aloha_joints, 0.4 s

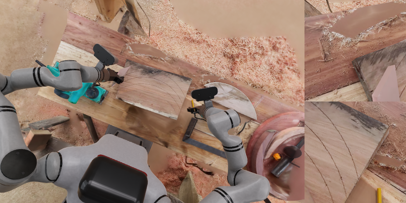R joints 40 82 -118 -89 -116 -92 187, 313 -250 82, 0 0 -100, 57 -82 0, 63. L joints -39 -73 135 105 112 63 -224, 305 160 85, 14 -25 -96, -30 -93 20, 30. Camera 322 -4 920, -8 -4 -100, 39 -92 0
[-0.681, -1.274, 2.352, 1.827, 1.951, 1.097, -3.902, 0.46, 0.691, 1.437, -2.058, -1.556, -2.030, -1.597, 3.261, 0.99]

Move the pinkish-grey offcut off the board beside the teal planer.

[-0.555, -1.179, 2.305, 1.846, 1.969, 1.097, -3.942, 0.00, 0.691, 1.437, -2.058, -1.556, -2.030, -1.597, 3.261, 1.00]
